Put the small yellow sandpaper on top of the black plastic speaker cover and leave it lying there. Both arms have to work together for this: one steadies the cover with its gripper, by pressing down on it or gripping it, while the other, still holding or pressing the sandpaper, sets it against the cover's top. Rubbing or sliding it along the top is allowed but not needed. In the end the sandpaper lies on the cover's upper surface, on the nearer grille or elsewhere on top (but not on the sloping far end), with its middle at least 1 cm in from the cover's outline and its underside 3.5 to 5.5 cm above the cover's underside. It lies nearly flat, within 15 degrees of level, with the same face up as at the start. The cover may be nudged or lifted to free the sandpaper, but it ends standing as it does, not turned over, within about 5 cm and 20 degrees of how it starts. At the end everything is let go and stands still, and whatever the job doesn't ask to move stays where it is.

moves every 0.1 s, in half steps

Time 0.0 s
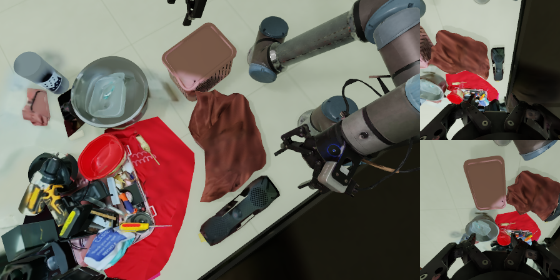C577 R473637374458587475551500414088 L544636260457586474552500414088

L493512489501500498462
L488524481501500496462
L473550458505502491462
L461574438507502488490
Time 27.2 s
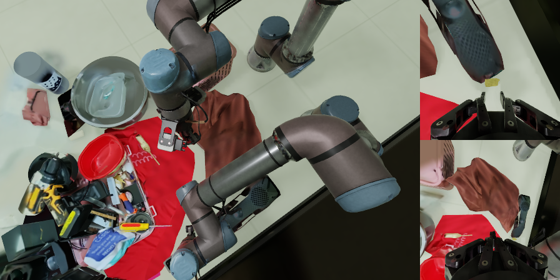C577 R479670287508597477569478431000 L480739201500600500512500401045

L520506510500500500509
L523506507
L526504505
L526502503
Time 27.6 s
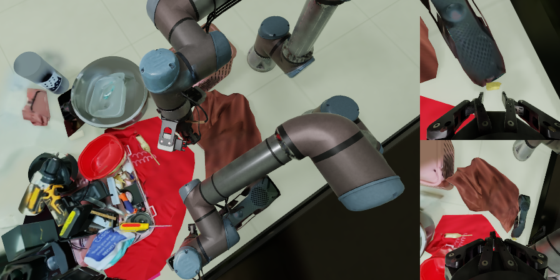C577 R479670287508597477569478431000 L483740202500600500512500401050

L527502502
L525500503
L523500502
L521500501
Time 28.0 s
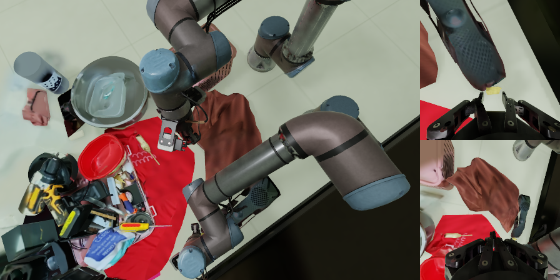C577 R479670287508597477569478431000 L485740203500600500512500401050

L521500501
L519500501
L519500501
L515500501
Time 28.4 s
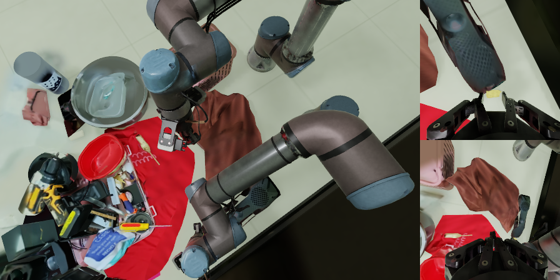C577 R479670287508597477569478431000 L487740203500600500512500401050

L511500500
L503500499
L496498499
L493496497
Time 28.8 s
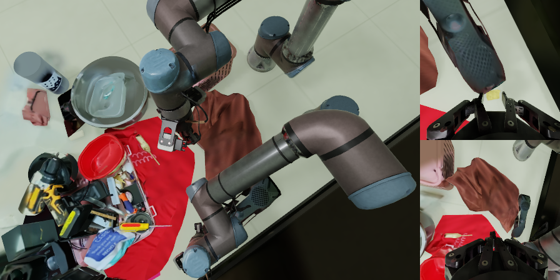C577 R479670287508597477569478431000 L488740203500600500512500401050

L490494498
L492496499
L494498500
hold
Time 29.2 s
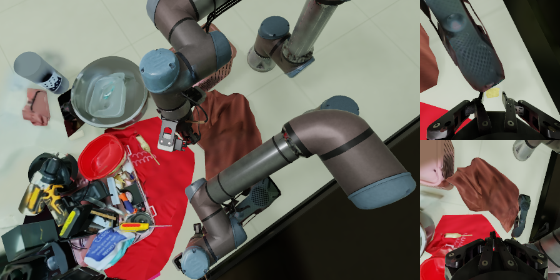C577 R479670287508597477569478431000 L487739202499600500512500401050

hold
hold
L499504502
L499504502
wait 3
L500502500501494498500
L500502500501488498500
L500502500501480498500
L498500499501476498500
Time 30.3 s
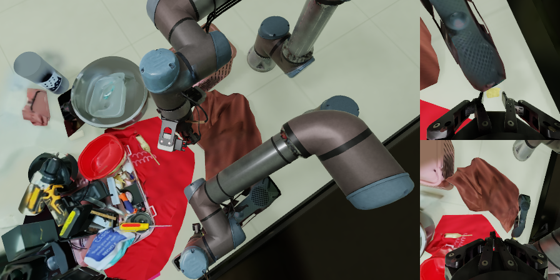C577 R479670287508597477569478431000 L487739203500600500516500401050

L498500499500478500500
L498500499498482499500
L498500499498488499500
L500500500500492500500
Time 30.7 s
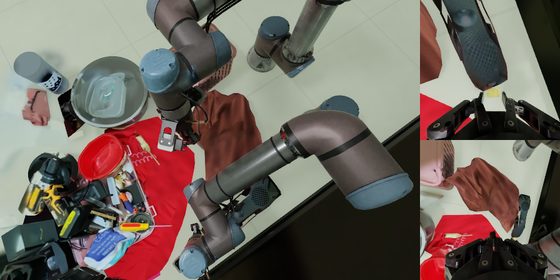C577 R479670287508597477569478431000 L487739203501600500524500403050

hold
hold
hold
hold
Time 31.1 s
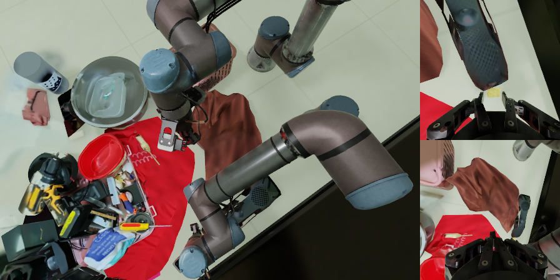C577 R479670287508597477569478431000 L487739203501600500525500403050

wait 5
L499500497498496499500
L499502497500494500500
L499504497500490500500
L499506497499488502500
L499506497499490502500
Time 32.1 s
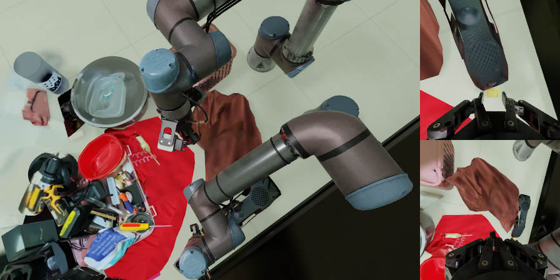C577 R479670287508597477569478431000 L487739202500600500529500404050

L499506497499492502500
L500508500
L502508501
L502508501
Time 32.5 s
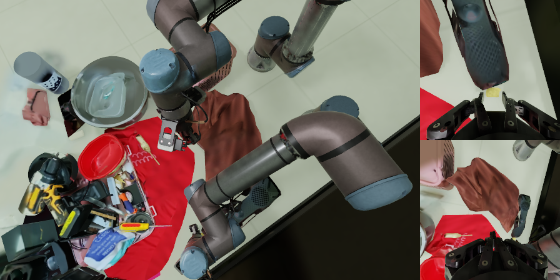C577 R479670287508597477569478431000 L486740202500600500531500405050

L502508501
L502508501
L502508501
L502508501
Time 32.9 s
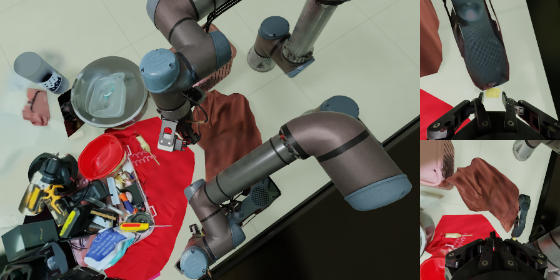C577 R479670287508597477569478431000 L486741202500600500532500405050

L500508500
L500506500
L499504502
L501504503
L501504503
hold
hold
L501502503
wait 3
L501500503501500498492
L499500502501500498492
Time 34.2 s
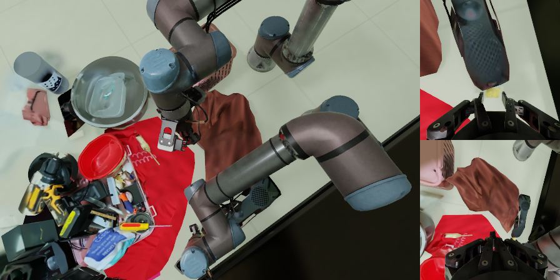C577 R479670287508597477569478431000 L486741202500600500532500405050

L499500502501500498488
L500500500500500500488
L502496501500500500460
L502496501500500500460
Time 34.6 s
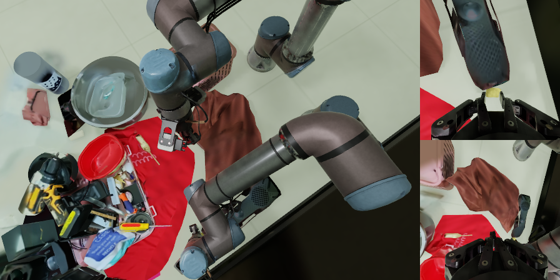C577 R479670287508597477569478431000 L486740202500600500532500405038

L501492503500500500461
L503486503500500500462
L501488503500500500464
L501488503498500499464
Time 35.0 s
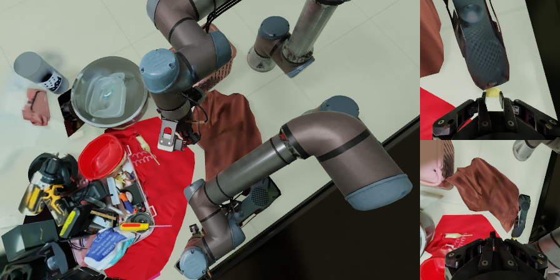C577 R479670287508597477569478431000 L486740202500600500532500405036

L499492502498500499464
L499496502
L500500500
hold
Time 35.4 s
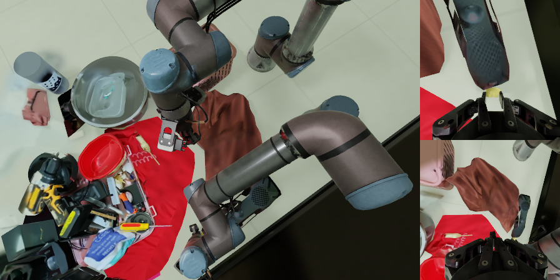C577 R479670287508597477569478431000 L486739202500600500532500405036

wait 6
L496498499
L491498495
L486496491
L480496486
L480494484
L478488483
